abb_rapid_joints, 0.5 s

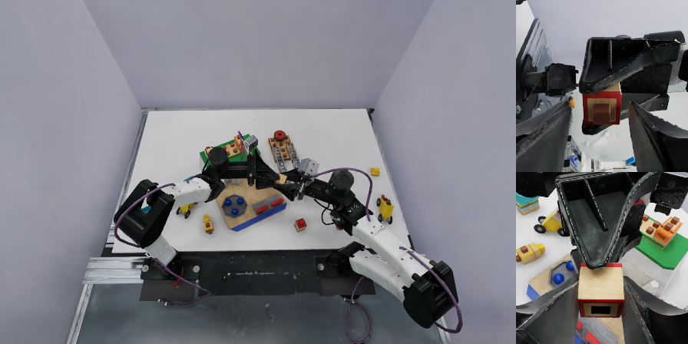R joints 29 50 29 19 -37 -7, 219 -65 241, 40 92 -2, 91 -40 11, 31. L joints -35 95 46 52 54 -88, 225 -55 240, 0 -100 3, -9 3 100, 54. Camera -173 14 950, 51 -2 -86, -1 -100 1
T_ROB_R: MoveAbsJ [29.4,50.1,28.6,19.3,-36.9,-6.7], vmax, fine, tool0;
T_ROB_R: g_MoveTo 31.0;
T_ROB_L: MoveAbsJ [-34.9,94.5,46.3,52.3,53.6,-88.4], vmax, fine, tool0;
T_ROB_L: g_MoveTo 54.4;

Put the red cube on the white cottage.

T_ROB_R: g_MoveTo 17.3;
T_ROB_L: MoveAbsJ [-35.5,96.2,47.3,55.1,54.7,-90.1], vmax, fine, tool0;
T_ROB_L: g_MoveTo 53.1;
